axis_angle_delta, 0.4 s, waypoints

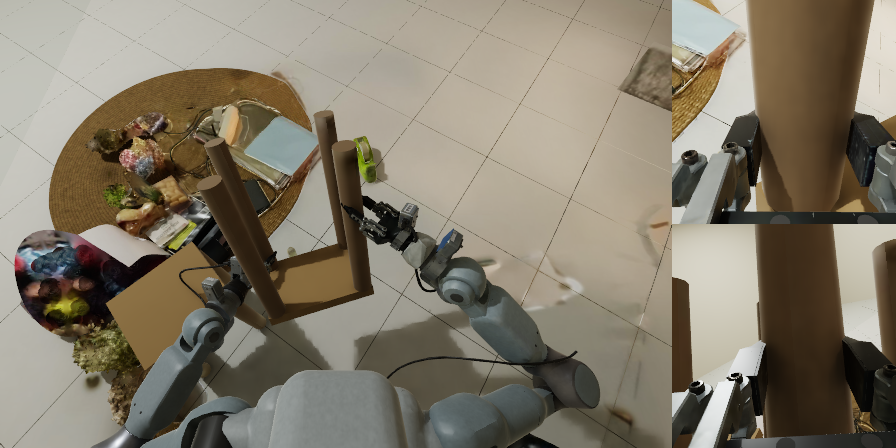R 464 -22 783, 58 81 12, 79 -52 -33, 43. L 451 218 470, 82 -37 -43, -23 -91 35, 44. Camera 100 0 1458, 41 1 -91, 1 -100 -1

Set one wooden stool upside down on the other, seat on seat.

right position: -2.6 12.8 9.4; rotation: 0.06 -0.65 0.76 9.5; gripper: 0.0
left position: -2.5 12.5 10.2; rotation: 0.00 -0.72 0.69 10.8; gripper: 0.0
